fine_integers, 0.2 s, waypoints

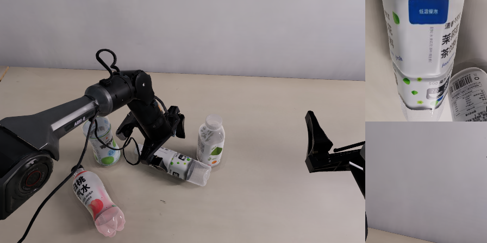R 284 -260 353, 98 18 8, 17 -97 15, 98. L 362 27 92, -8 -34 -94, 94 -34 4, 99. Camera -2 -27 677, 62 4 -79, 7 -100 0
28423,-26018,35325,-20831,-3503,-22859,9850,36171,2729,9222,23653,16368,-3871,9857

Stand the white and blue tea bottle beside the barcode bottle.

28426,-26023,35329,-20823,-3495,-22866,9940,35750,709,5064,23827,16225,-4029,9936
